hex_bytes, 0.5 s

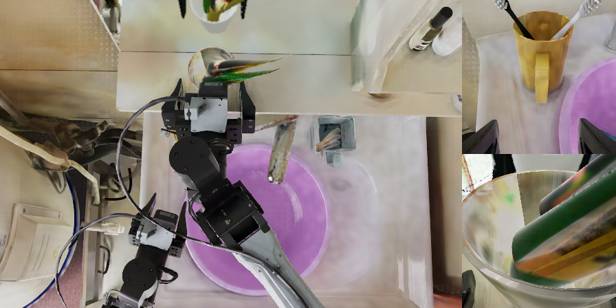R -40 834 254, 1 27 96, 100 -2 -1, 97. L -130 1031 78, 23 32 92, 96 7 -26, 57. Camera 1139, -1 99 17, 100 1 0

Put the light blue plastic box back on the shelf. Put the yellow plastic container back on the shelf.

7D988A543807803801034800800800800800800699
